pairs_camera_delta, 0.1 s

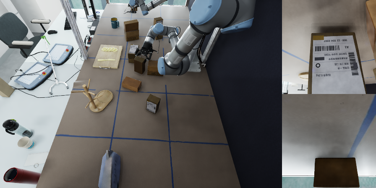R -94 -1193 1961, 3 -41 91, -100 -4 1, 88. L -8 -285 1258, -41 91 -4, 89 38 -26, 85. Camera 1003, 1 -57 -82

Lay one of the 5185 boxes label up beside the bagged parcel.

R: position x=+0 y=+0 z=+0 | L: position x=-2 y=-6 z=-9 rotation rx=+0.1 ry=-0.2 rz=-0.1 grip=-40
